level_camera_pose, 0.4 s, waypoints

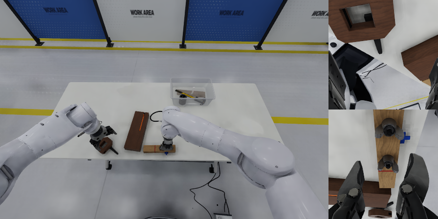R 8 728 265, -7 100 0, 1 0 -100, 53. L -316 732 286, 12 99 -4, 69 -5 72, 110. Camera 808, -1 83 56, 100 1 0
R502682316493600500501500400053 L421683322512599496569495572110

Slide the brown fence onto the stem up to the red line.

R502682316493600500501500400054 L414683322512599497562495578110
